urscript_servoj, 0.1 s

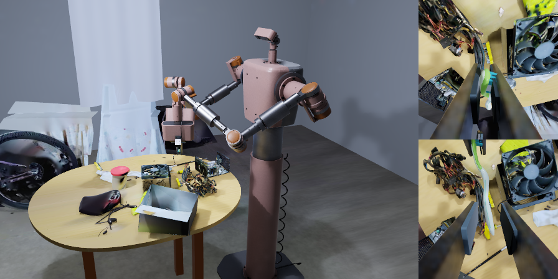R joints 155 -96 -118 -78 41 116 -15, 480 -36 223, 16 31 -94, 89 -45 0, 24. L joints -145 -99 143 -76 -51 107 -135, 505 53 197, -7 -18 -98, 94 -35 -1, 8. Camera 950 1673 872, -32 -88 -34, -94 35 0
servoj([2.6990, -1.6833, -2.0650, -1.3617, 0.7104, 2.0217, -0.2654]) # right
rq_move(175) # right
servoj([-2.5380, -1.7217, 2.5043, -1.3293, -0.8896, 1.8614, -2.3581]) # left
rq_move(228) # left

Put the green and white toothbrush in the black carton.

servoj([2.6129, -1.6592, -2.0806, -1.4946, 0.5892, 2.0074, -0.0683]) # right
rq_move(177) # right
servoj([-2.5276, -1.6167, 2.4820, -1.3976, -0.9170, 1.8626, -2.3985]) # left
rq_move(255) # left
